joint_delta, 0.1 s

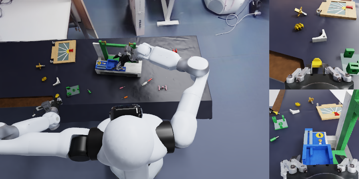R joints 24 62 -76 77 70 -16 -33, 568 101 118, 15 76 -63, 98 -19 1, 89. L joints 81 16 15 -112 -108 -29 -20, 380 542 23, 73 21 -65, 28 -96 0, 25. Camera -28 -21 1167, 34 -2 -94, -9 -100 -1

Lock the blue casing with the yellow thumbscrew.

R500500500500500500500501 L480548520473466490519475
